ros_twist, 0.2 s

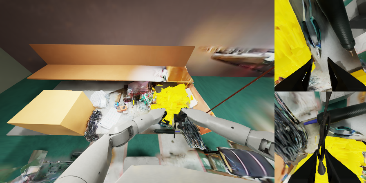R 463 -355 116, 0 0 -100, 26 96 0, 23. L 484 -177 68, 0 -1 -100, -80 60 -1, 43. Base. Camera 159 59 943, 66 0 -75, 0 -100 0

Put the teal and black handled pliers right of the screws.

right_twist: {linear: {x: 0.000, y: 0.000, z: 0.000}, angular: {x: 0.00, y: 0.00, z: 0.00}}
right_gripper: {position: 0.009}
left_twist: {linear: {x: 0.003, y: 0.007, z: -0.002}, angular: {x: 0.00, y: 0.00, z: 0.00}}
left_gripper: {position: 0.044}
cmd_vel: {linear: {x: 0.000, y: 0.000}, angular: {z: 0.00}}
